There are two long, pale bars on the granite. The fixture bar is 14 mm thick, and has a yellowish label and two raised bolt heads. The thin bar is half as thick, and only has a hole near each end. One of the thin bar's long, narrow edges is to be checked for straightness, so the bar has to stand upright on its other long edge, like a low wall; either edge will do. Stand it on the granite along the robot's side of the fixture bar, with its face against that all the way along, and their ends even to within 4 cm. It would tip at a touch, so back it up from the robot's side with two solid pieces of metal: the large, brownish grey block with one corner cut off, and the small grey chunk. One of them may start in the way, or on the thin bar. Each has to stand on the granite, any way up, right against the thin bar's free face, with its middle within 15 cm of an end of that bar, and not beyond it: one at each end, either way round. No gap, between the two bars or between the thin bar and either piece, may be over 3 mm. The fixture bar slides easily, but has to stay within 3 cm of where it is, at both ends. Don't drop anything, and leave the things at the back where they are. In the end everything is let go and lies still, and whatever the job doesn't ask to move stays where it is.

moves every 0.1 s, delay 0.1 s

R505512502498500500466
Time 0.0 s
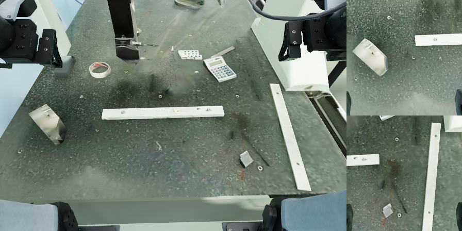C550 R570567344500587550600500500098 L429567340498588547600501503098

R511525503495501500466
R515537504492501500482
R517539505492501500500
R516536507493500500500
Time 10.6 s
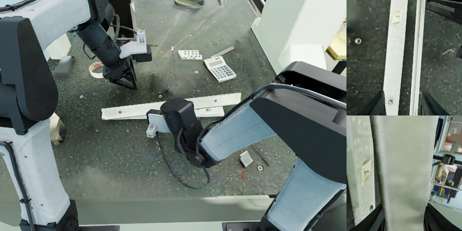C550 R507622363497535594489407535038 L473604366544590502514495401034

R484464509522502513490 L515500496496509496500
R486467507519502512490 L514501495496508496500
R488465507518502513490 L511501492495505496500
R488463507518502513490 L508499490495504496500
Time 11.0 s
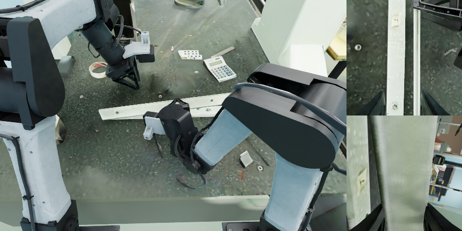C550 R504622364496527596487404527038 L475605367545590499508495400034

R488466507518502513490 L508498491495503496500
R489468505516502513490 L508498491496502496500
R490466505514502513490 L508498492496502496500
R492462505513502514490 L507499492496502497500
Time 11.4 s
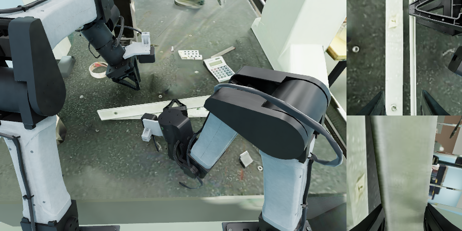C550 R503623364496522597487403521038 L476605367546589498506494400034

R493462506512502514490 L505499494497501498500
R493464505511502513490 L502500497
R493466505511501513490
R493467505510501513490
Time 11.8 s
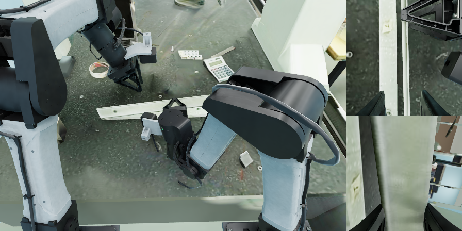C550 R503622364497519598488403519038 L478605365548588494505491401034

R493470505509501512490
R494475504507500509490
R496482502505500507490
R499489501503500505490
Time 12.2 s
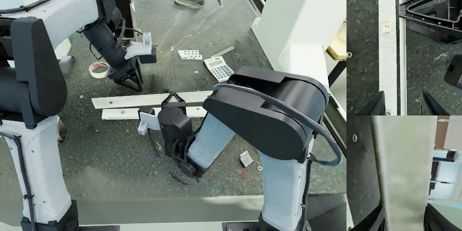C550 R501616365496513599496401512038 L478605365548588494505491401034

R500496500
hold
hold
hold
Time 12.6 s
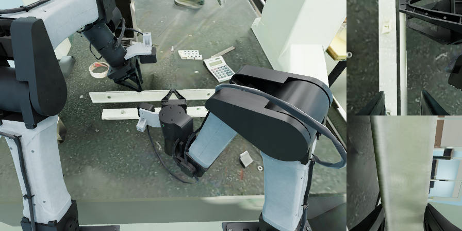C550 R501614365496510599499401510038 L478605365548588494505491401034

R500502500
R500502500
R500502500
R500502500
R500502500
R500502500
R500502500
L504507502501501500500
R500502500 L508514503
L510519502
L512522499
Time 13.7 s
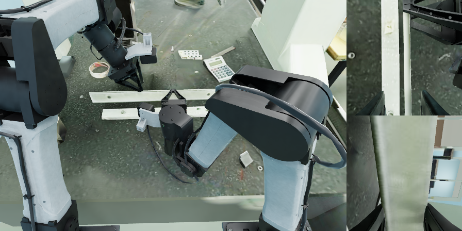C550 R501614365496510599500401510038 L478606366548588495504492400034

L511519498498501500500
L508515498
L506511499
L504510498
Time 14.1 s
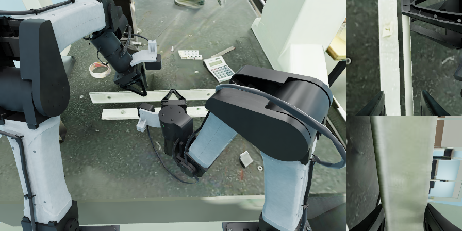C550 R501614365496510599499401510038 L481610366548588495503493400034

L504508497498499500483
L504508496498500500483
L503507496497500500491
L503505498
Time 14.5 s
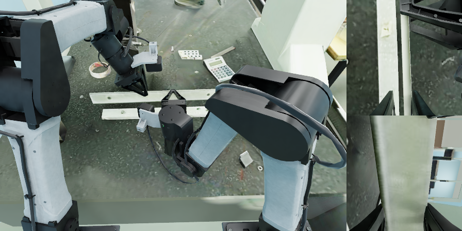C550 R501614365496511599499401511038 L481611365548588494503492400018

L503504499
L503504499
L502504499499500500482
L501503499499500500482
L499502502501500500494
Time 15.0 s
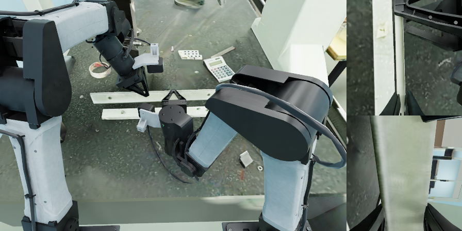C550 R501614365497511599499401511038 L482612364548587492503489401007

L499501501501500501494
L499501501501500501494
R499499500501499500518 L499501501
R499499499501499500518 L499501501
R499499500501499500516 L499501502
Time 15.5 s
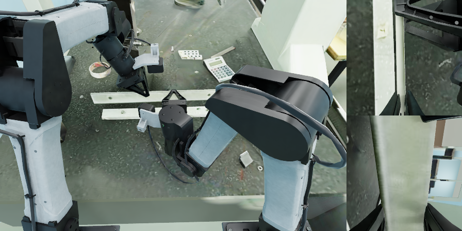C550 R501614366497510599499401510046 L482613364548587492503490401007

R499503499 L499498501
R499503499 L499498500
R499503499 L499498500
R510502488 L499498500
R520501477 L499498500
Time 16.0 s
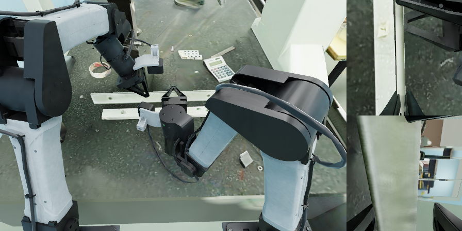C550 R501613365496509599500400509054 L482613365547588493503490401007

R519501479 L500498500
R526497484494503500500 L502497499
R533499488488505501500 L503496499
R533506489486506499500 L503496499
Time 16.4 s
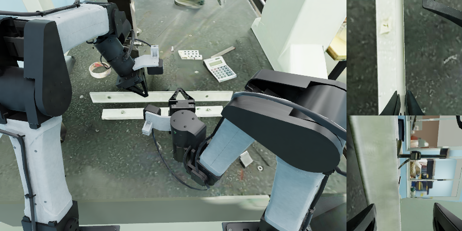C550 R506608359494507600505400507054 L481614365546589494503492400007

R534512492483506499500 L503506499502500497494
R534522494479507497500 L503516499505499497494
R537522493477507498508 L503529496507499498494
R537518491477508500508 L504530496510499498494
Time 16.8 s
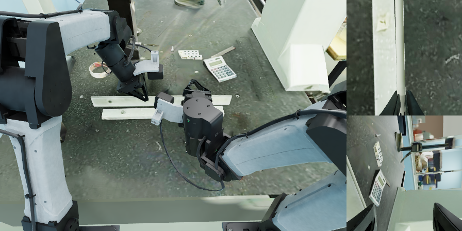C550 R515600358498511599515402512056 L481620364545589492503490401007

R526524493479506497500 L505511504513499497494
R523527491478506499500 L505505509514499498494
R524527488476507501500 L504506510513499498494
R528525481475510506500 L503510507510499499494
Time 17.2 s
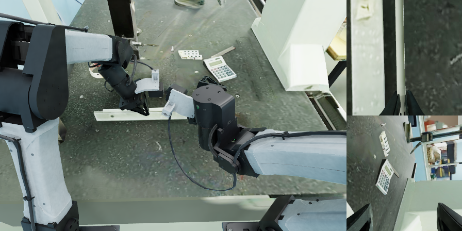C550 R522598356501523597522405522061 L481630361546589496504493400007

R529522477475512509500 L503511506507499499494
R529528473473512509500 L503506509506499499494
R531533471471512508500 L502505510505500499494
R531533469470512508500 L502505509504500500494
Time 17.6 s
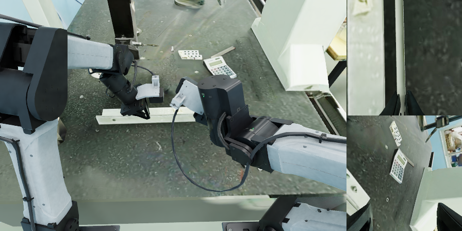C550 R528598352504537593539414533061 L481634361546589499504497400007

R530530468470512509500 L501507507
R530528466471512510500 L500506506
R530527465471512510500 L500504507
R529526463471511510500 L501503507
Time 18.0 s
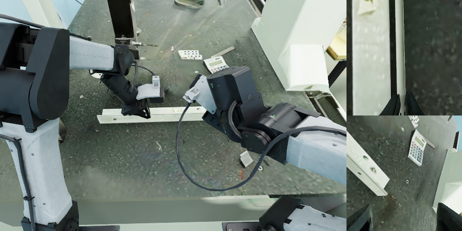C550 R534600347505555583554429544061 L481635362546589500504498400007

R528525462471511510500 L501504508
R527524461471510511500 L500505508
R526523460471510511500 L500506507
R524521459471510512500 L500507506
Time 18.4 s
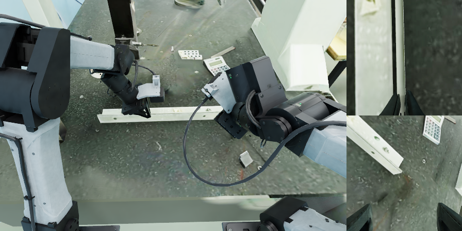C550 R542603341504570571569447549061 L481635363546589501504499400007

R522520458471509512500 L500508506
R521519458471509513500 L500507506
R520519457471508513500 L500508506
R519518457472507514500 L500508506
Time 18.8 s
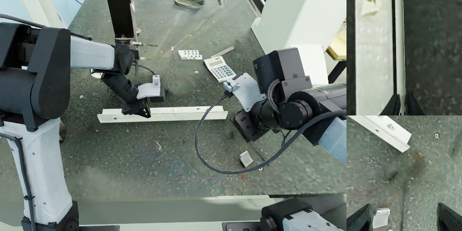C550 R549605334500582558581466548061 L481635363546589501504499400007

R516517457472506514500 L500507506
R515524457472506514500 L500507505
R513532458472505514500 L499507503
R506542464477502511500 L499507502
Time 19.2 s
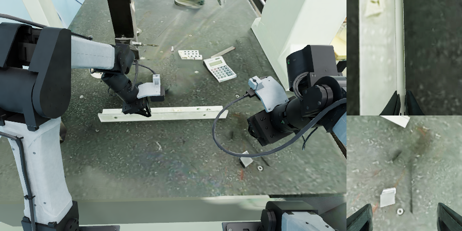C550 R557607329494589545590485540061 L482635364547588501504499400007

R498547470482499508500 L499507501
R491547474486497506500 L499507500
R493539480489498504500 L498507500
R496528484491499503500 L498507499
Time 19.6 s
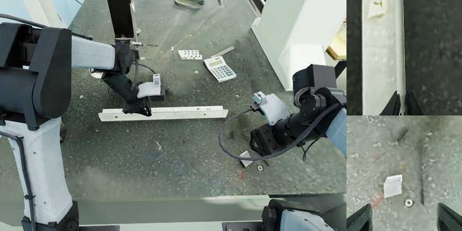C550 R559618324490592537592495539061 L482635365547588502504500400007

R497524484491499502500 L498507499
R497523482490499502500 L498507499
R496525479488499502500 L498507499
R496525478488499502500 L498507499
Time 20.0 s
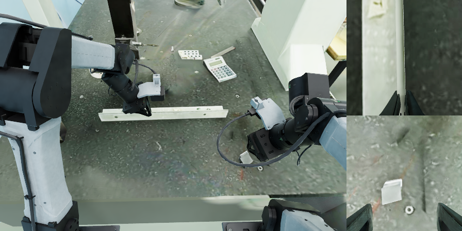C550 R559622326489592539592494540061 L482635365547588502504500400007

R497524478488499502500 L499507499
R497523477487499502500 L499507499
R496523477487499503500 L498507499
R496520477487500503500 L498507499
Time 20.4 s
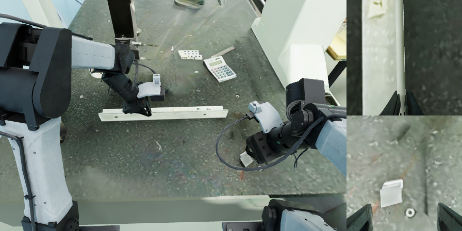C550 R559625326489592538591494540061 L482635365547588502504500400007

R496518476487500503500 L498507499
R496515477488500502500 L498507499
R496515476488500502500 L498507499
R497515476487500502500 L498507499
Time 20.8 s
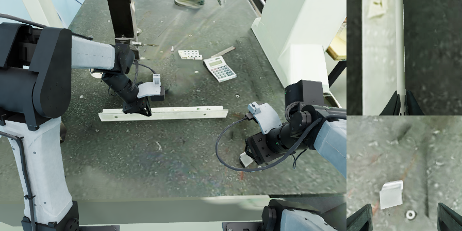C550 R559626326489592539591494540061 L482635365547588502504500400007

R497515475487500502500 L498507499
R497514476488500502500 L498507499
R497511479489500502500 L498507499
R497507484492500502500 L499507499
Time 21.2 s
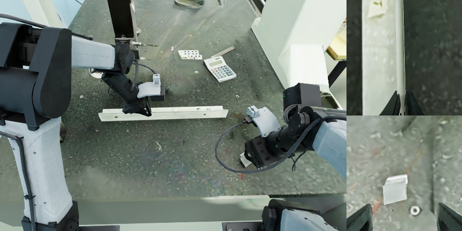C550 R558629323488593534591497540061 L482635365547588502504500400007

R498504490495499501500 L498507499
R499501495 L498507499
R500500498 L498507499
L498507499
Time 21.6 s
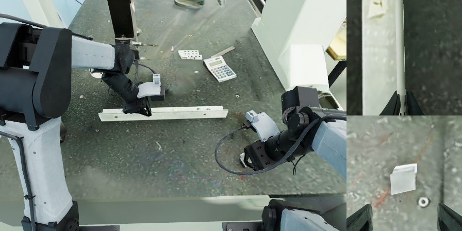C550 R558630320487595528591501541061 L482635365547588502504500400007

L498507499
L498507499
L498507499
L498507499
L499507499
L499507499
L498507499
L498507499
R499511508 L498507499
R497523514503499500500 L498507499
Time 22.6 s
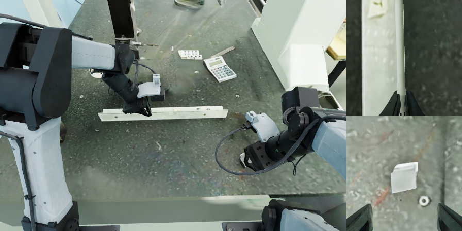C550 R558630319487595528591501541061 L482635365547588502504500400007

R496532514502499500500 L498507499
R495534512501499500500 L498507499
R496522513 L498507499
R498512513504501499500 L498507499
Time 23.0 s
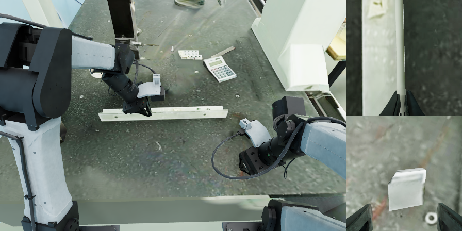C550 R557640321486596524590503543061 L482636365547588502504500400007

R499506510504501499500 L499507499
R499504506503502499500 L498507499
R500504502501502499480 L498507499
R500504500500501499480 L498507499
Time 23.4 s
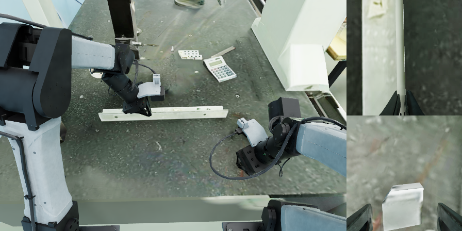C550 R556642324486595528590501543057 L482636365547588502504500400007

R501503499500501499490 L498507499
R500504498 L498507499
R500504498 L498507499
R501503498 L498507499
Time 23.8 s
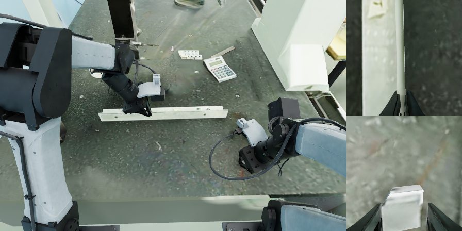C550 R556643324486595528590501543042 L482636365547588502504500400007

R501501499499501499460 L498507499
R501501500499501499460 L498507499
R501501499499500500468 L499507499
R501500499499500500468 L498507499
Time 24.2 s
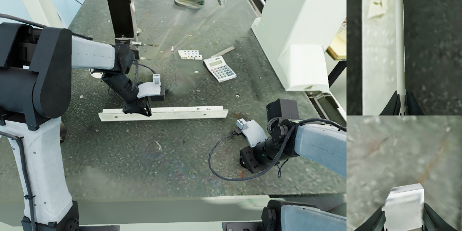C550 R556643324486595528591500542032 L482636365547588502504500400007

R500500499499500500468 L498507499
R498490501499502500490 L498507499
R497479503499503500490 L498507499
R488477517500510500490 L498507499
R480478531503516501490 L498507499
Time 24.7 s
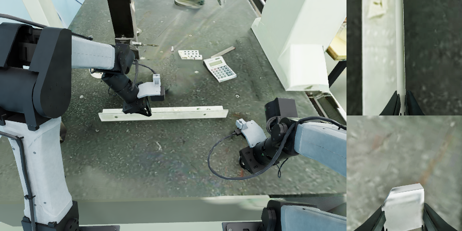C550 R555642323487596525591501541032 L482636365547588502504500400007

R480484534504518501490 L498507499
R480490536503521501490 L498507499
R478491540504523501490 L498507499
R478490540506520501490 L498507499
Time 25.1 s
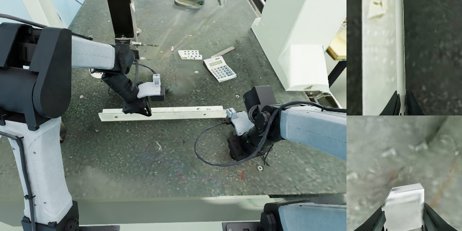C550 R548640329491597524596502530032 L482636365547588502504500400007

R477489543507520502490 L498507499
R476489545507521501490 L498507499
R477489542507519501490 L498507499
R476489542507518501490 L498507499
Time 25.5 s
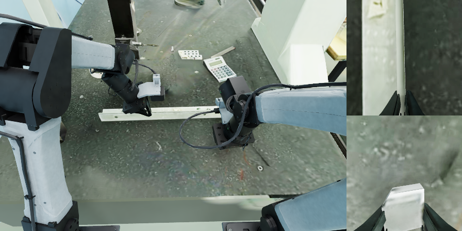C550 R540640338496597524599501514032 L482636365547588502504500400007

R480489538507517501490 L498507499
R481491535506515501490 L498507499
R486491528505512501490 L499507499
R490493526505509501490 L499507499
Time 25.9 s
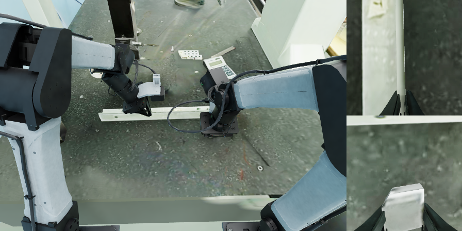C550 R533640347499597526600501501032 L482636365547588502504500400007

R493495524505507500490 L498507499
R494496523505505500490 L498507499
R494495521505503500490 L498507499
R495493521506502500490 L498507499
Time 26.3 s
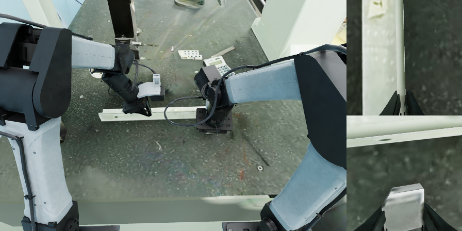C550 R531642350501597526600501494032 L482636365547588502504500400007

R495493521506502500490 L498507499
R496494521505501500490 L498507499
R497496521505501500490 L498507499
R497495520505501500490 L498507499
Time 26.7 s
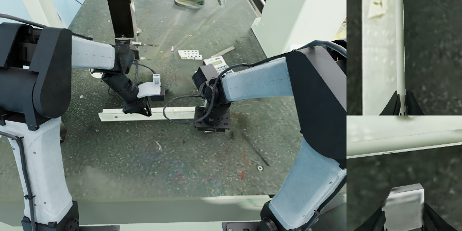C550 R530643353501597526600501493032 L482636365547588502504500400007

R498495516505501500490 L498507499
R499495513504500500490 L498507499
R500494512504500500490 L498507499
R500495511504501500490 L498507499
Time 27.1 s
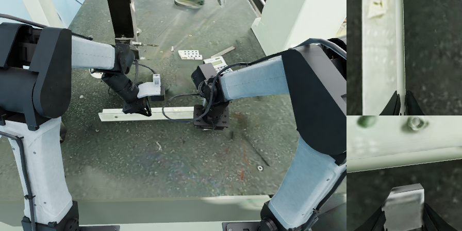C550 R530643354501596527600501493032 L482636365547588502504500400007

R499494511504501500490 L498507499
R499495510503500500490 L498507499
R500495509 L498507499
R500496506 L498507499
R500497503 L498507499
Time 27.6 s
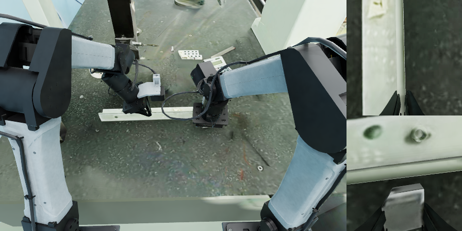C550 R529642357501596529600501493032 L482636365547588502504500400007

L498507499
L498507499
L498507499
L498507499
L498507499
R501501502 L498507499
R500502504 L498507499
R500503505 L498507499
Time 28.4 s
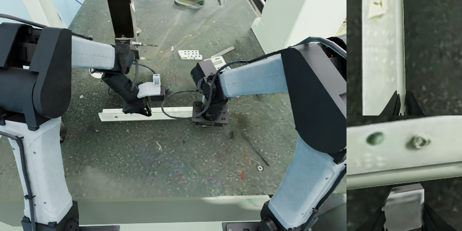C550 R529641358501595530600501493032 L482636365547588502504500400007

R500504504 L498507499
R500504503 L498507499
R499503503 L498507499
R499502503 L498507499
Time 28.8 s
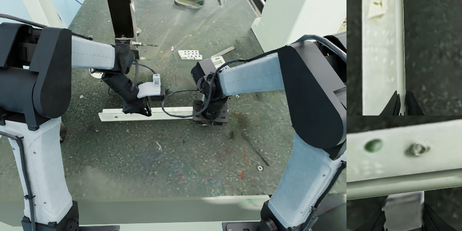C550 R530642359501595530600501493032 L482636365547588502504500400007

R499502502 L498507499
R499502501 L498507499
R499503501 L498507499
R499503501 L498507499
R498503501 L498507499
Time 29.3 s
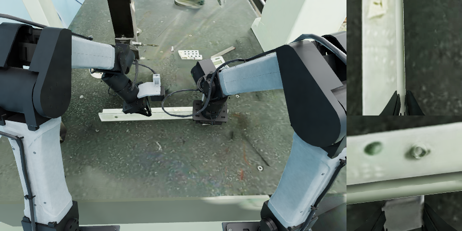C550 R530642359501595530600501493032 L482636365547588502504500400007

R499503500 L498507499
R499502500 L498507499
L498507499
R499501500 L498507499
R498501500501500501514 L498507499499500501521
R499501500501500501513 L498507499499500501521
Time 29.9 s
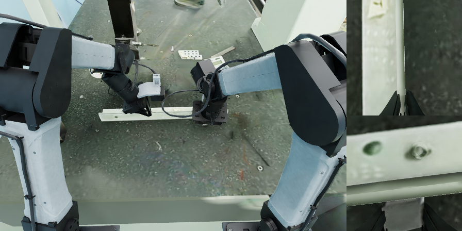C550 R530643359502595530600500493032 L482636365547588502504500400009

R499501500501500501511 L498506498499500501516
R500503497 L498496495
R501504494 L497495494
R502504493 L497495494
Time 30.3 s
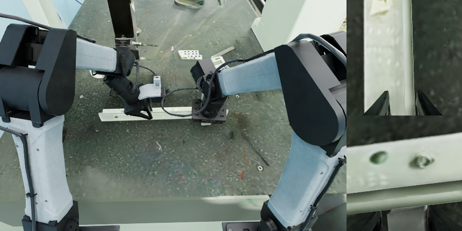C550 R529642361500595533600502493044 L482639366548588503504501400026

R502489487496500499500 L497486493498500501513
R502474482496501499500 L497477492498500501513
R500461483498501500500 L497465495499500501507
R498452488502501501500 L499455500
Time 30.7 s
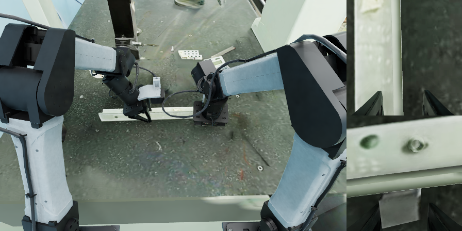C550 R530641357502596528600500493044 L482638363547588499504497400039

R496462495 L497449505503496500540
R497477497 L494448505503493500540
R499489498 L486461502501486500530
R499492499 L479474502499479501511
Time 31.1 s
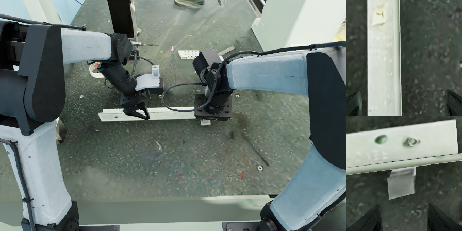C550 R530633356501595530600501493044 L481626363547588502506499400080

R498491501 L473485501498474501506
R498491502 L471492500497472501500
R498492503 L472493502499472501500
R499494502 L473490506500472501500
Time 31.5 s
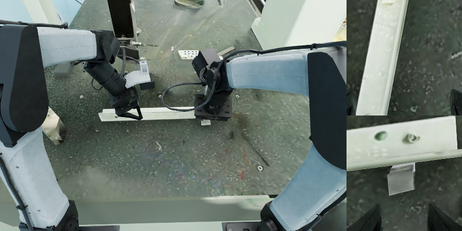C550 R530632355501596529600501493044 L473624360544590507528494404088

R500496502 L473489507501472501500
R500498501 L473489507502471501500
L472491506501471501500
L471491506501471501500
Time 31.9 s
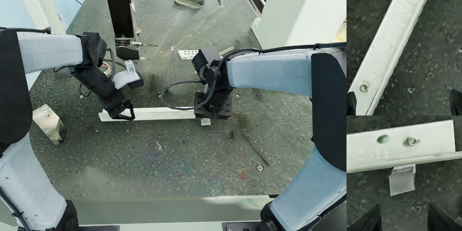C550 R529630355501595530600501492044 L465623359539591515552491415088

L471490507501471501500
L471491506502471501500
L471490506502472502500
L471490506502472502500
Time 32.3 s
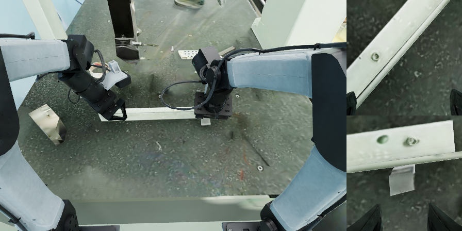C550 R530630355501595530600501492044 L456624357533592521572490432088

L470490507502471502500
L469491506501471502500
L469491505501471502500
L469491505502471502500
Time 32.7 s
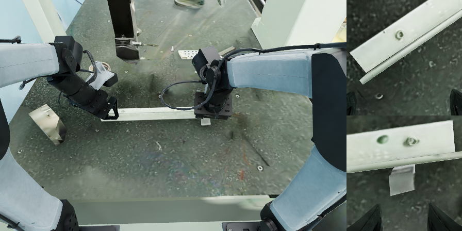C550 R530630355501595530600501492044 L448623356525593526588490453088

L469491504502471502500
L468491505502471502500
L467491505502471502500
L467491504502471503500
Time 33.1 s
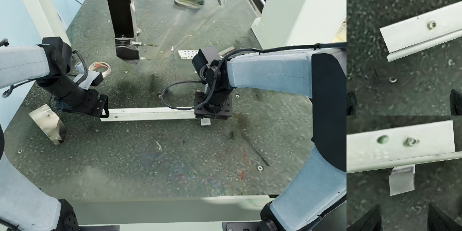C550 R530630355501595530600501492044 L439624355516595528597490477088

L468491503502471503500
L468490503502471503500
L467491503501471503500
L466491502501471503500
